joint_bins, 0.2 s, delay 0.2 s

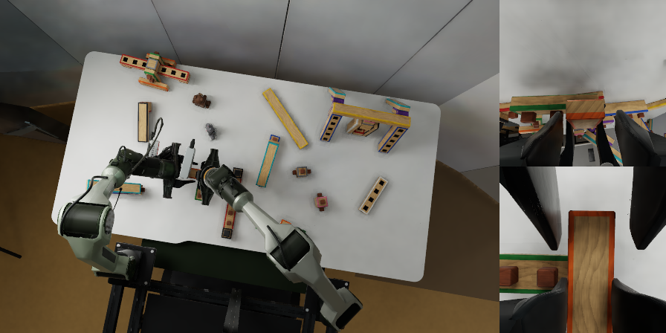R joints 53 135 -101 6 43 -42, 292 132 74, 8 31 -95, 100 1 9, 31. L joints 2 108 -44 -64 49 -33, 294 175 77, 7 -67 -74, 100 0 10, 46. Camera 210 -23 1295, 11 2 -99, 18 -98 0

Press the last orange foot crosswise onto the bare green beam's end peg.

128 128 128 128 128 128 0 127 129 127 127 128 128 117
